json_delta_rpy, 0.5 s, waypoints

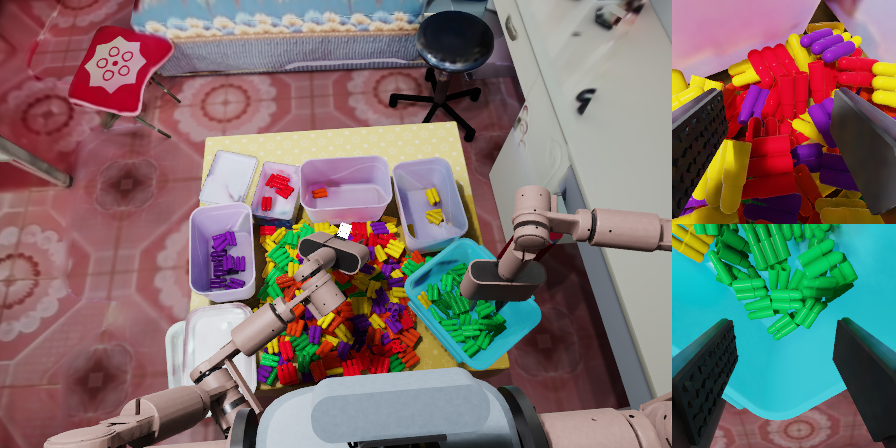R 312 -300 193, -6 1 -100, -11 -99 0, 53. L 532 -10 118, 53 -33 -78, -44 -89 7, 55. Camera 2 53 1297, 44 -2 -90, -8 -100 -1

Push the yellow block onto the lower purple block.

{"right": {"position": {"x": 0.2, "y": 0.0, "z": 0.1}, "grip": 0.63}, "left": {"position": {"x": -24.7, "y": -60.9, "z": -5.2}, "rotation": {"roll": -9.2, "pitch": 0.9, "yaw": 3.3}, "grip": 0.66}}
